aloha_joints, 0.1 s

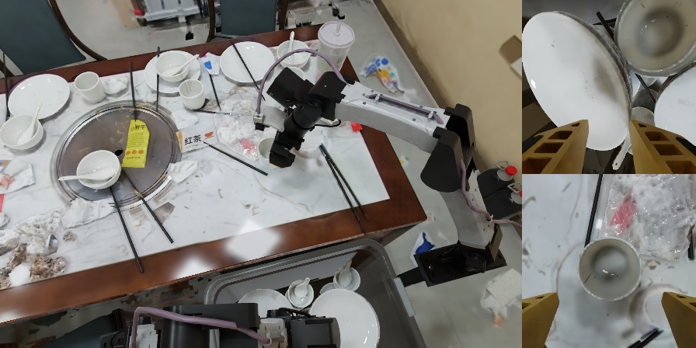R joints 42 133 123 -61 -6 -17, 379 -17 106, 17 30 -94, 87 -50 0, 94. L joints -101 120 47 9 -1 88, -68 4 -84, -6 -44 -90, 14 89 -44, 35. Camera -37 137 811, 43 -11 -90, -24 -97 0
[-1.763, 2.101, 0.827, 0.159, -0.020, 1.538, 0.37, 0.740, 2.314, 2.143, -1.066, -0.097, -0.291, 1.00]

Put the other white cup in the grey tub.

[-1.759, 2.122, 0.834, 0.131, -0.003, 1.556, 0.38, 0.740, 2.314, 2.143, -1.066, -0.097, -0.291, 1.00]
